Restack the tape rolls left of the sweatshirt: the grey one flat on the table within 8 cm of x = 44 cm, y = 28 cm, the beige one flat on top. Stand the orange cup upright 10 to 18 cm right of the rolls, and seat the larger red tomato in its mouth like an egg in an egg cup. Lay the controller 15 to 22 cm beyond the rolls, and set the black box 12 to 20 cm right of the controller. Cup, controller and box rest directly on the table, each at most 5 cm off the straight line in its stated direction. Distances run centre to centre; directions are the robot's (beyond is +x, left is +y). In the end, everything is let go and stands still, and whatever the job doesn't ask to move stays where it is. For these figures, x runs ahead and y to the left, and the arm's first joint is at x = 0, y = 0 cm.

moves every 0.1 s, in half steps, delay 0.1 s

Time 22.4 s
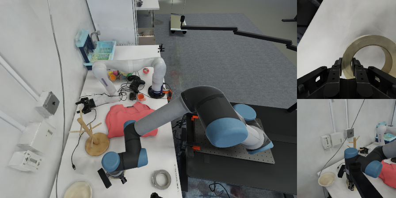C553 R464734290500600500438500579019

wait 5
R508502497502502499490
R532498485502510499490
R568494467502520499490
R615490448500532500490
R659484434500542500490
R698480426500552500490
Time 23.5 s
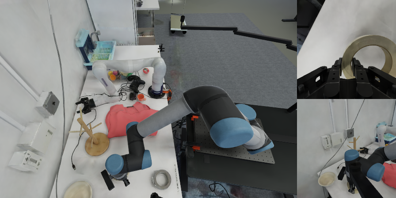C553 R471734287500600500444500583019

R727480426500558500490
R743480434500560500490
R746482447500560500490
R733486460500556500490
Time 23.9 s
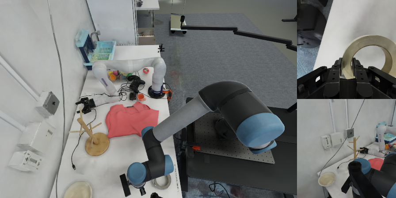C553 R496732278501600500464500593019

R703488473500548500490
R656492485500536500490
R603494493500524500490
R562496495500514500490
